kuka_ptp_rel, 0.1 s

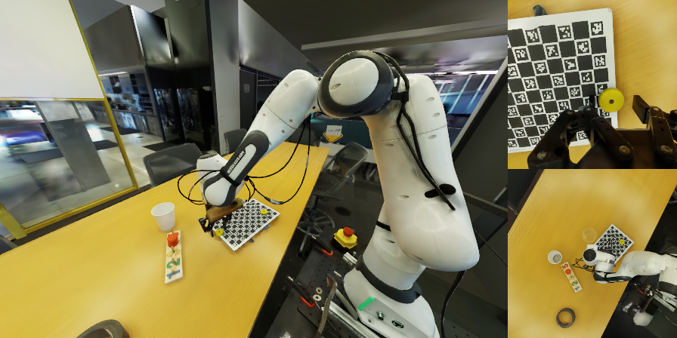R joints 6 27 14 -120 -9 143 35, 529 201 27, -7 1 -100, 16 99 0, 54. Camera 108 454 556, 60 -67 -43, -74 -67 3

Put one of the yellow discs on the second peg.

PTP_REL {A1 -0.10, A2 -0.06, A3 0.06, A4 -0.22, A5 0.05, A6 0.27, A7 -0.09}
GRIP(53.8)
